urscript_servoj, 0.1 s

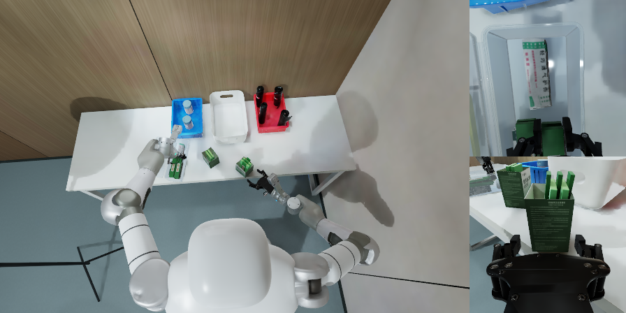R joints 29 51 -73 -82 51 -23 4, 467 -130 51, 71 66 -26, 68 -73 0, 71. L joints -81 25 106 -42 -111 54 9, 598 269 56, 22 -4 -97, -16 -99 0, 24. Camera 64 -21 1286, 39 -1 -92, -5 -100 -1
servoj([0.4995, 0.8977, -1.2677, -1.4313, 0.8904, -0.4096, 0.0716]) # right
rq_move(1) # right
servoj([-1.4190, 0.4393, 1.8482, -0.7315, -1.9342, 0.9487, 0.1559]) # left
rq_move(169) # left

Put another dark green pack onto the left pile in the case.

rq_move(0) # right
rq_move(175) # left
